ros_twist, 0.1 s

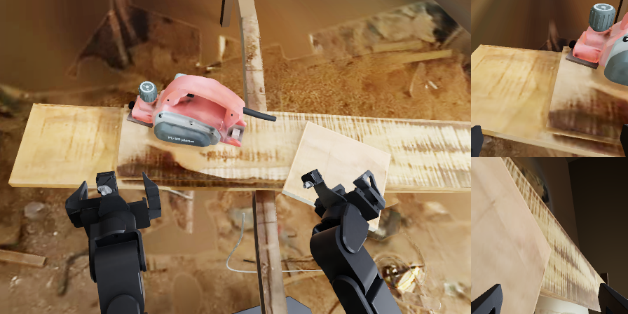R 340 -229 114, 66 -70 -28, -8 -43 90, 69. L 446 224 110, 93 -2 -36, -3 -100 -3, 99. Camera 170 155 694, 42 -24 -87, -28 -95 13

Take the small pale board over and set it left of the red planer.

right_twist: {linear: {x: -0.130, y: 0.072, z: -0.106}, angular: {x: -0.94, y: 0.06, z: 0.51}}
right_gripper: {position: 0.070}
left_twist: {linear: {x: 0.000, y: 0.000, z: 0.000}, angular: {x: 0.00, y: 0.00, z: 0.00}}
left_gripper: {position: 0.099}
